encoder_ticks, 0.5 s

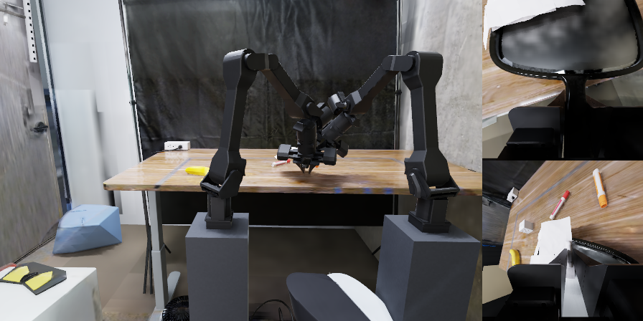R joints 17 103 66 -9 -19 33, 433 -63 109, 53 49 -69, 2 -82 -57, 7. L joints -48 101 61 -26 -15 -27, 297 -14 59, 47 -12 -87, -30 -95 -3, 10. Camera -634 166 301, 97 5 -22, 5 -100 -1
2237,3218,2794,1942,1837,2425,7,1501,3192,2745,1757,1872,1743,10

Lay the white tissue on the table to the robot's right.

2218,3208,2759,1961,1823,2408,0,1513,3181,2731,1764,1876,1760,0
